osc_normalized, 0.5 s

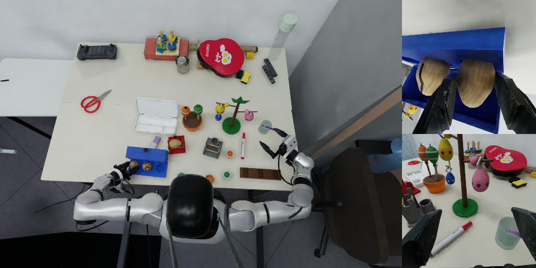R 324 -279 151, 69 71 -17, 72 -70 -1, 82. L 194 298 36, 61 -37 -70, 37 91 -17, 41. Camera -5 -18 1004, 35 2 -94, 6 -100 0

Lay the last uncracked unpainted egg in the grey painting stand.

[0.000, 0.000, 0.000, 0.000, 0.000, 0.000, -1.00, 0.000, 0.006, 0.095, 0.001, 0.007, 0.007, 1.00]
